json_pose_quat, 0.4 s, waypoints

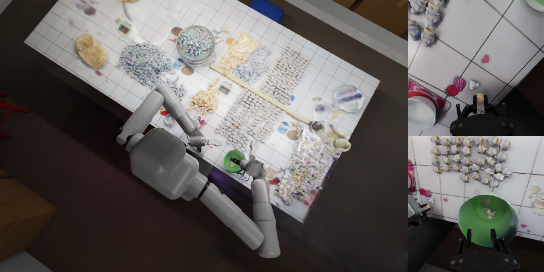R 208 -296 155, 0 23 -97, 9 -97 -23, 41. L 174 -46 34, -1 -3 -100, -79 -61 2, 14. Camera 110 -128 1303, 11 7 -99, 54 -84 0
{"right": {"position": [0.208, -0.296, 0.155], "rotation": [0.116, -0.992, -0.046, -0.006], "gripper": 0.041}, "left": {"position": [0.174, -0.046, 0.034], "rotation": [0.014, 0.897, -0.443, 0.003], "gripper": 0.014}}

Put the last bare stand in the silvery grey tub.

{"right": {"position": [0.207, -0.296, 0.155], "gripper": 0.042}, "left": {"position": [0.184, -0.001, 0.067], "rotation": [0.032, 0.891, -0.453, 0.016], "gripper": 0.000}}
